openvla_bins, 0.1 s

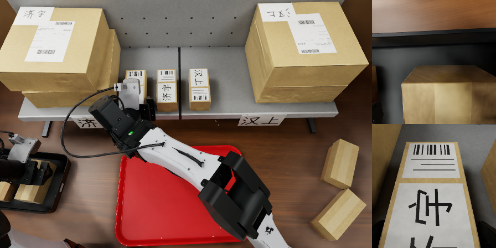R -154 -72 721, -4 -56 83, 100 -2 3, 78. L -477 150 752, 1 21 98, 99 12 -4, 93. Camera 784, 1 -46 -89

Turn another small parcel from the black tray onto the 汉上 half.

130 134 117 128 129 128 218 128 128 128 128 128 128 255
